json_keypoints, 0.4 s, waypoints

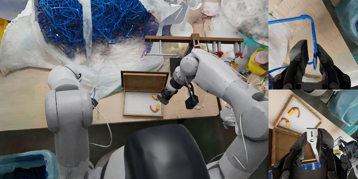R 344 -73 185, -34 37 -86, -62 60 50, 20. L 329 346 109, -16 5 -99, -84 52 16, 17. Camera 45 54 1144, 34 0 -94, 2 -100 0
{"right": {"points": [385.6, -117.1, 288.3, 356.8, -85.2, 174.5, 331.8, -61.1, 194.7]}, "left": {"points": [347.8, 339.5, 227.2, 313.9, 355.1, 111.7, 344.6, 336.0, 105.9]}}

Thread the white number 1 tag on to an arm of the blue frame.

{"right": {"points": [376.1, -93.1, 312.6, 328.2, -44.4, 213.4, 315.5, -35.4, 226.0]}, "left": {"points": [336.5, 285.3, 238.4, 314.7, 299.2, 120.8, 329.2, 285.8, 118.2]}}
